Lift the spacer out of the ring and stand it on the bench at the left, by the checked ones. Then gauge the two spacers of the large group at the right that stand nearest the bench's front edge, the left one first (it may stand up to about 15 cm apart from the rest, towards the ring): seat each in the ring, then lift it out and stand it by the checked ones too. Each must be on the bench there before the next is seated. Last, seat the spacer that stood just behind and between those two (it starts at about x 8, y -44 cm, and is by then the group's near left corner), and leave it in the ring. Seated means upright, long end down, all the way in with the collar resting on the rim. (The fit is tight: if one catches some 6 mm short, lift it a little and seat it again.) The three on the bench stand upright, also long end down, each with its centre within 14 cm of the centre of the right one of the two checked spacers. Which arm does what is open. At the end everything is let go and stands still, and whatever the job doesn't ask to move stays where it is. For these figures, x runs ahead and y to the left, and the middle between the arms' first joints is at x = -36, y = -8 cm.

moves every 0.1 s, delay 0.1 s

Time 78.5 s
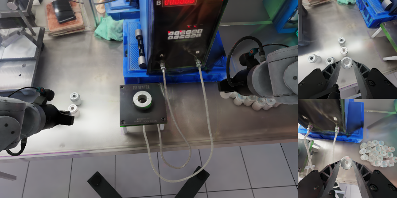C561 R555636335491589545598501518030e617582250 L432655321510587548598500480030e382582227

R464497502500494499490
R464499501499495499490
R464500500499495499490
R464500502500495499490
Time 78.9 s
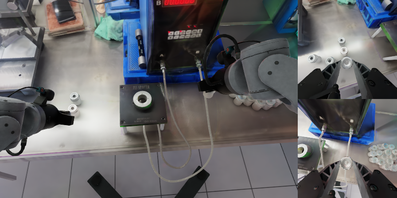C561 R541635335489589544597500525030e611578260 L432655321510587548598500480030e382582227

R465500502499495499490e483486524
R465501501499495499490e481486524
R465500502499495499490
R465501501499495500490
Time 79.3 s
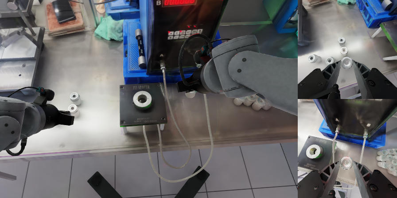C561 R527635334487590541595500531030e604574269 L432655321510587548598500480030e382582227

R465501501499496499490
R465501500499496499490
R464501501499495499490
R465502501499495500490
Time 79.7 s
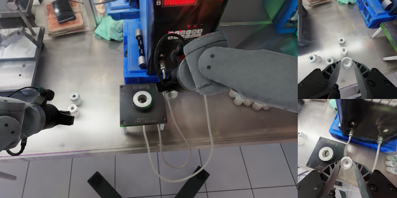C561 R513635335485591540593499537030e595571277 L432655321510587548598500480030e382582227

R464502501499496500490
R478502500
R481502500499498499490
R480503501499498499490
